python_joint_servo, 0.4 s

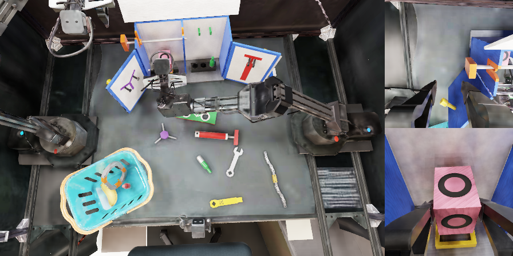R joints -6 56 -36 104 -77 -73, 263 100 89, 95 3 -31, 3 -100 0, 43. L joints 55 -4 -8 0 101 140, 275 264 293, 0 -1 -100, 4 -100 1, 32. Camera -182 14 814, 25 -1 -97, -5 -100 -1
right.servo_j([-0.098, 0.980, -0.627, 1.820, -1.349, -1.275])
right.gripper.move(0.043)
left.servo_j([0.959, -0.069, -0.134, -0.001, 1.762, 2.441])
left.gripper.move(0.032)

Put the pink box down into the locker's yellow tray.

right.servo_j([-0.098, 0.999, -0.627, 1.815, -1.345, -1.254])
right.gripper.move(0.037)
left.gripper.move(0.033)
